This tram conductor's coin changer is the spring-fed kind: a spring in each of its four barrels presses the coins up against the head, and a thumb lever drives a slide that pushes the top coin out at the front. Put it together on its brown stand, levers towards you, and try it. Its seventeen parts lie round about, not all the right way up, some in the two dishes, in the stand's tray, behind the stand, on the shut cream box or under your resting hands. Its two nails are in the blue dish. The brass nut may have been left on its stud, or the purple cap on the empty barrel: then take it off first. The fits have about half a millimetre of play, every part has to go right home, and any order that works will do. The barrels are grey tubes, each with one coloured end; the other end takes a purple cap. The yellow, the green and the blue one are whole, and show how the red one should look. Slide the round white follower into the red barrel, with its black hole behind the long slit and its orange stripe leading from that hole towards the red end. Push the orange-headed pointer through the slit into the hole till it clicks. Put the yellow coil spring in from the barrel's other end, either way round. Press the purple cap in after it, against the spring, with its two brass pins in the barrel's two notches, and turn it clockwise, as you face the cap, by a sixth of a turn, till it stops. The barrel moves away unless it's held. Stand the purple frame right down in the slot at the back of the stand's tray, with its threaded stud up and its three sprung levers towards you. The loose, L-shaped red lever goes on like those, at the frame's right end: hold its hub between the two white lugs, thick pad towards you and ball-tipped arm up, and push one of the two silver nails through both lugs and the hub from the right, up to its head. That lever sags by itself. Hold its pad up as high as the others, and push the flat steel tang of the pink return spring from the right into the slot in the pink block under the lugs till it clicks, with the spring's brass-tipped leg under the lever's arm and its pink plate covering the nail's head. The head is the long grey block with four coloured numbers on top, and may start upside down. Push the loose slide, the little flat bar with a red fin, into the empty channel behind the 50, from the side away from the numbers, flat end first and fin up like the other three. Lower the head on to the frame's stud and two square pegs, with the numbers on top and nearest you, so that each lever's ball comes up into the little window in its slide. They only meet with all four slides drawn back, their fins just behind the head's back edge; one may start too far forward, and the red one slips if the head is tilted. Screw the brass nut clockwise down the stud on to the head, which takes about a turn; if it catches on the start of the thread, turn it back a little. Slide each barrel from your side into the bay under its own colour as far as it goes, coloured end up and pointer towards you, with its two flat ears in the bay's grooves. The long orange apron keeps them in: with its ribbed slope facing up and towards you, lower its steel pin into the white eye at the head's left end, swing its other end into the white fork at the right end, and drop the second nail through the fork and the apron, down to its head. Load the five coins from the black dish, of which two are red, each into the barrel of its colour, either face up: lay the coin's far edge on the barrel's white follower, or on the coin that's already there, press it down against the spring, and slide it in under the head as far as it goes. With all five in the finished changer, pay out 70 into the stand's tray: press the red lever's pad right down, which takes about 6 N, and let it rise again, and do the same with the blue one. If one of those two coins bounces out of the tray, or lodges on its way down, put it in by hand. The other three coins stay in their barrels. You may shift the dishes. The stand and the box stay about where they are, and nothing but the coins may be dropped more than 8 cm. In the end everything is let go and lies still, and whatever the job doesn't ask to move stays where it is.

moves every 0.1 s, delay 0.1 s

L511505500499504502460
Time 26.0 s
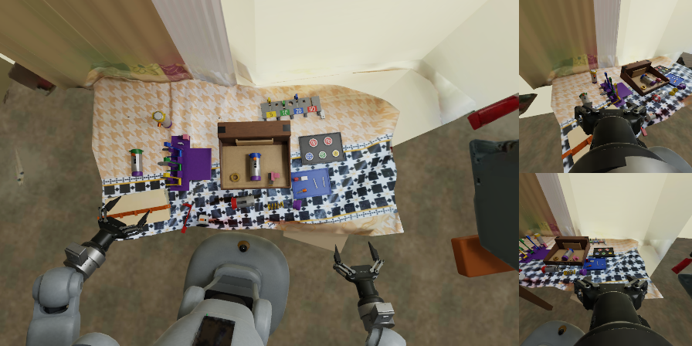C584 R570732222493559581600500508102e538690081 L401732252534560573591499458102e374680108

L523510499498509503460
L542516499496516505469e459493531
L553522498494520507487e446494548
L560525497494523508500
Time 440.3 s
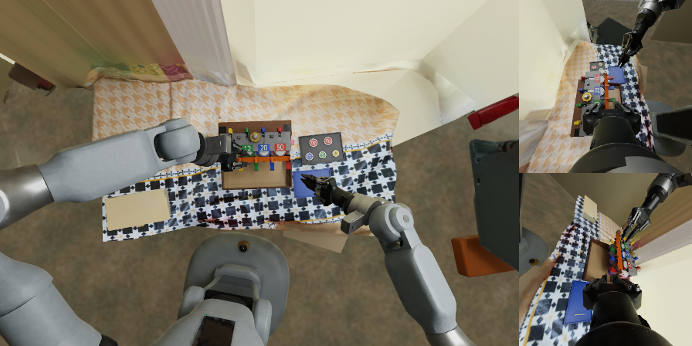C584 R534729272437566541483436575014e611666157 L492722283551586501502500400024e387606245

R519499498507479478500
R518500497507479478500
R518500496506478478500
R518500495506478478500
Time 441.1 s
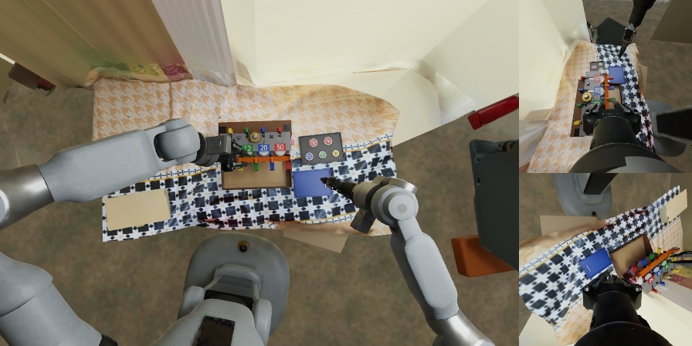C584 R552735271471592528410464526014e610665168 L492722283551586501502500400024e387606245

R512548490504479480500
R516548489503479480500e503479511
R514542491503484483500
R508536491502487488500
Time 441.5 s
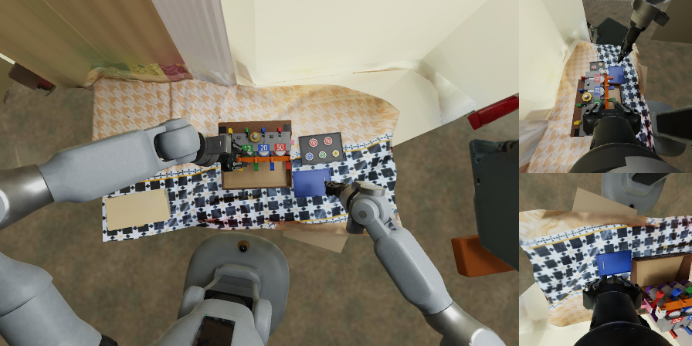C584 R559753269490595530400491497014e610660172 L492722283551586501502500400024e387606245

R503525493501491492500
R502519492500494495500e500493507
R501510496500497497500e501491506
R502504497
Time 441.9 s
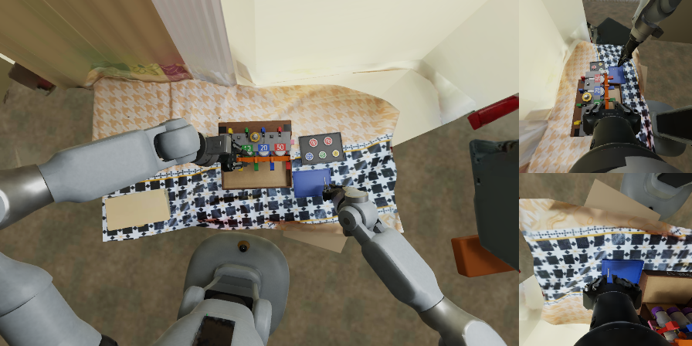C584 R560761267496595531401499487014e610660173 L492722283551586501502500400024e387606245

hold
R499502498
R499502498
R500502498
R500502497
R500502497
R500502497
R500502498
R500501498
R499501498
R499501498
R499507498499502500500
R499511499500504501500
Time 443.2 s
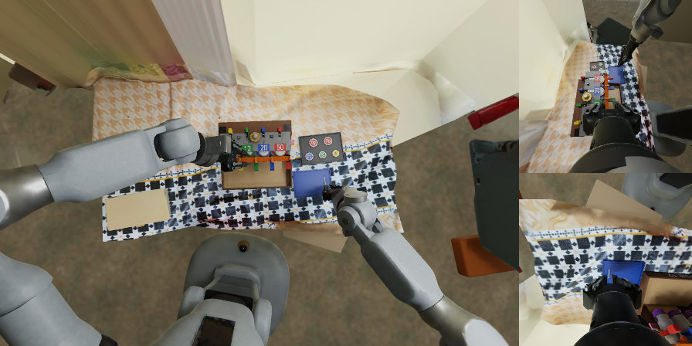C584 R560761268496595531401500489014e610660175 L492722283551586501502500400024e387606245

R498513498500504501500
R499512497499503500500e499495509
R498508498e499491510
R501505500
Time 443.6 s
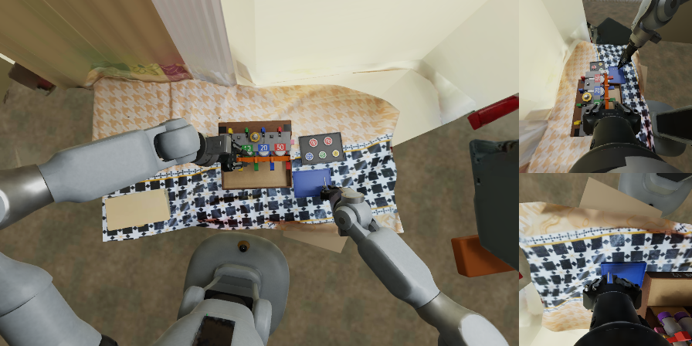C584 R559765267497595531400499493014e609660176 L492722283551586501502500400024e387606245

R501506501
R500507500
R499507500e499494508
R499506499e499491509
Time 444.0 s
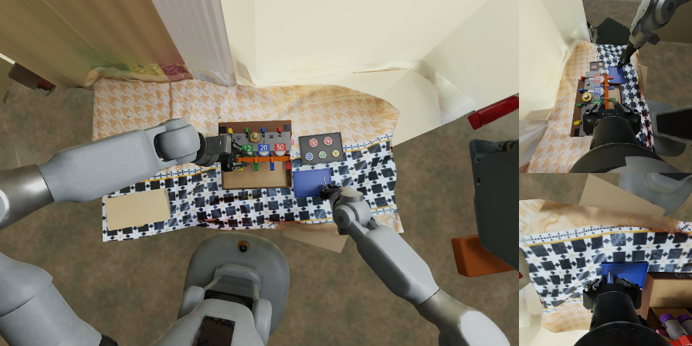C584 R559767268497595531400499493014e609659178 L492722283551586501502500400024e387606245

R500503499499500500485
R500503498499500500485
R500503498500500500492
R499502498
